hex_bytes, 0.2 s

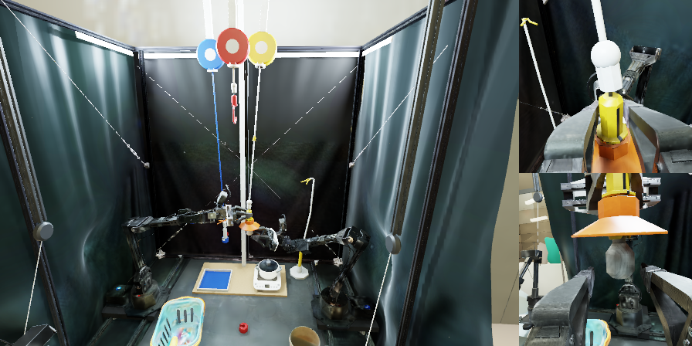R -30 604 1044, -88 -43 -17, -19 1 98, 47. L -41 503 1048, 99 -4 16, 16 0 -99, 20. Camera 1026, 0 28 96, 100 -1 0

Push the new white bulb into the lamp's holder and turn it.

7F87FC801800800800339800800800800800800FFF
